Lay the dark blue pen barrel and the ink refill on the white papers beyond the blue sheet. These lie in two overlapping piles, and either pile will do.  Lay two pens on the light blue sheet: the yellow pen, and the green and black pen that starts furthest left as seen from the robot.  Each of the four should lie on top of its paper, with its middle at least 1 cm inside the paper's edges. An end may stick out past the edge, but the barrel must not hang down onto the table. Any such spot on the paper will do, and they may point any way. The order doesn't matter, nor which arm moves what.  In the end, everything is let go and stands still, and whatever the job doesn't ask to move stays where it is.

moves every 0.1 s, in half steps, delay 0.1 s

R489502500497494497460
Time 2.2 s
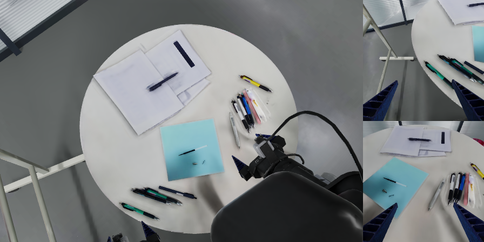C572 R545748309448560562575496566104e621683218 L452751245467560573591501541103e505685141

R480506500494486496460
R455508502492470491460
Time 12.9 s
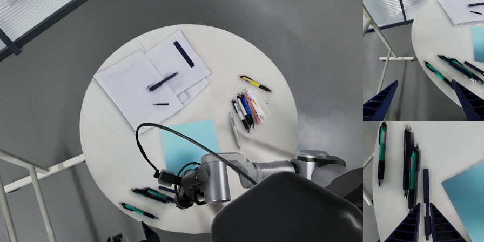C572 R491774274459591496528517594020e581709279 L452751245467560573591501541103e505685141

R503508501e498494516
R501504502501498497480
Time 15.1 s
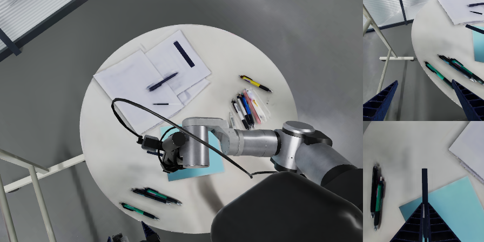C572 R481761306464593508524500597009e566698296 L452751245467560573591501541103e505685141

R454502622516496497491
R455508619516498497491
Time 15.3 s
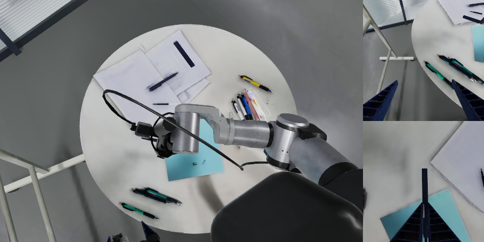C572 R477761318465593513522494597009e561694299 L452751245467560573591501541103e505685141

R462516603514498498491
R467520590513498499491
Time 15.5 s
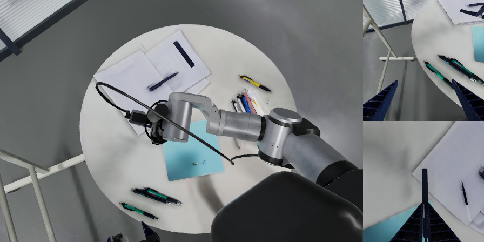C572 R472763330466592518520488597009e555691301 L452751245467560573591501541103e505685141

R477532564508498499491
R483536542506500498491
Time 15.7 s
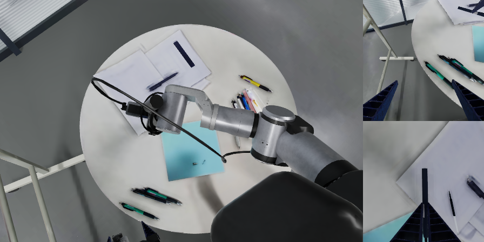C572 R469765339466592522519484597009e550688301 L452751245467560573591501541103e505685141

R493532518
R496522506
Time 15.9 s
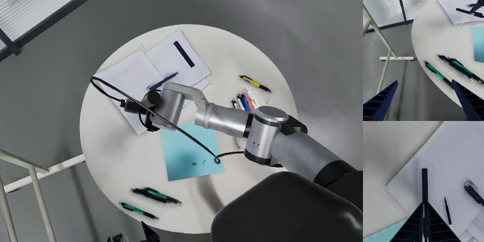C572 R468769342467592523519483597009e546686300 L452751245467560573591501541103e505685141

R498512501
R496504500e499492509
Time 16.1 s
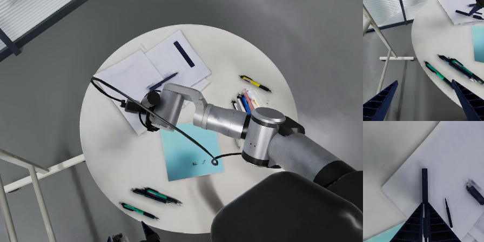C572 R469771343468592523519482597009e544686299 L452751245467560573591501541103e505685141

R493500499e502492510
R497498503
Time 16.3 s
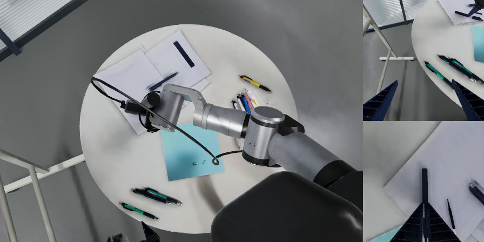C572 R468772342467592523519483597009e544685300 L452751245467560573591501541103e505685141

hold
hold
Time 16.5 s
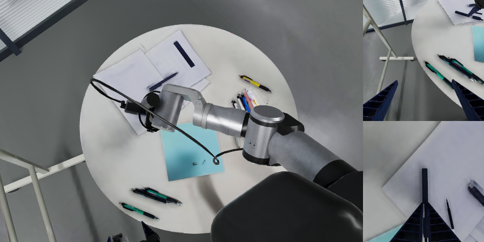C572 R468772342467592523519482597009e544685300 L452751245467560573591501541103e505685141

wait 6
R500500500501500502514
R500498500500500500512
R502498499500500500510
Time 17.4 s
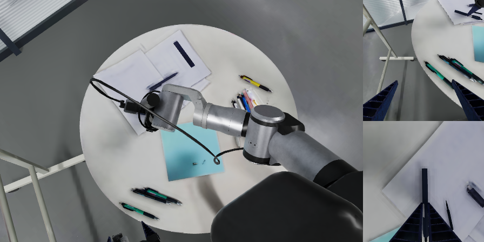C572 R467771343466591524519482597015e544685300 L452751245467560573591501541103e505685141

R502496499
R502482499
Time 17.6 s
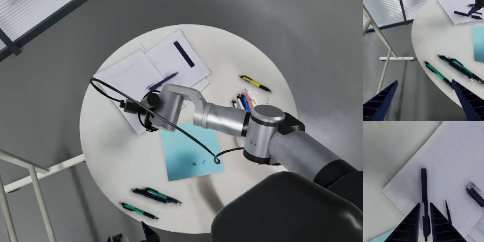C572 R467770343466591524519482597020e545685300 L452751245467560573591501541103e505685141

R506472499
R538464512498502501500
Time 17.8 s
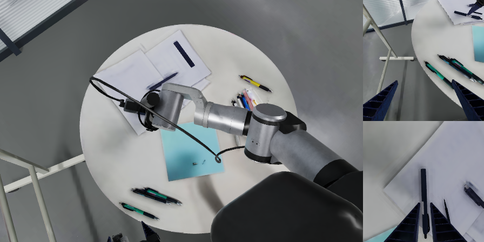C572 R468768343467591524519482596020e546685302 L452751245467560573591501541103e505685141

R570462522496506502500e584498544
R606472535494510502505e608502543
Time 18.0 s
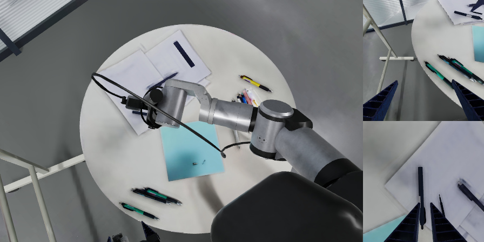C572 R472764344466591523521483596020e552684305 L452751245467560573591501541103e505685141

R614480532494508502505
R624492536494512502500
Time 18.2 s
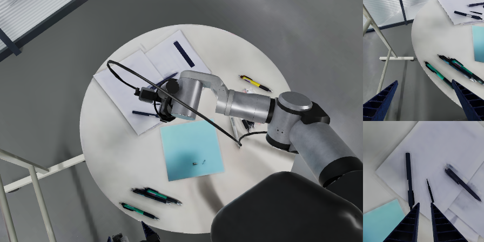C572 R483761348466591523524485596023e563684309 L452751245467560573591501541103e505685141

R621492538494512502500
R621498540493512503500
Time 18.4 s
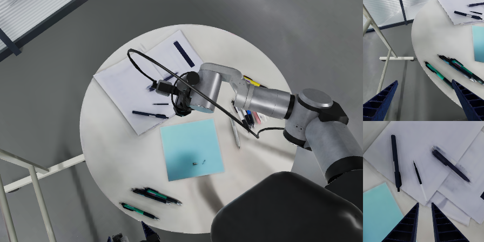C572 R496760352467591523528487595025e575684311 L452751245467560573591501541103e505685141

R620500542495512504500
R624504541495512504500
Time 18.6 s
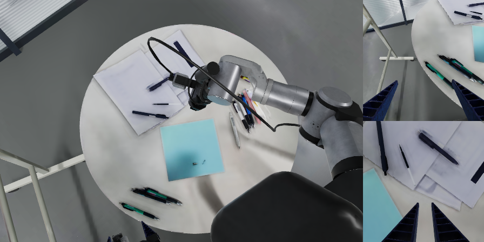C572 R508760357466591522532489594025e585683311 L452751245467560573591501541103e505685141

R623506539495512504500
R625508542495512504500
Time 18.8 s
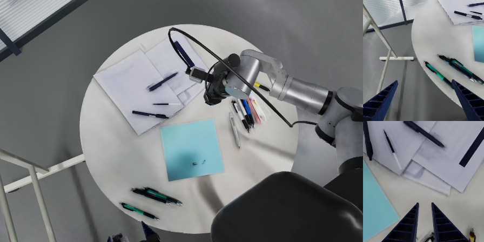C572 R520760361465591522536491593025e594681310 L452751245467560573591501541103e505685141

R626510540494512502500
R627516542494514502500e555494476
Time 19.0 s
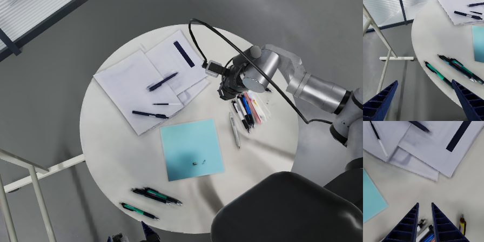C572 R532760365465591521540494592025e602679309 L452751245467560573591501541103e505685141

R624518541495514504500e544498477
R611522535495514504500
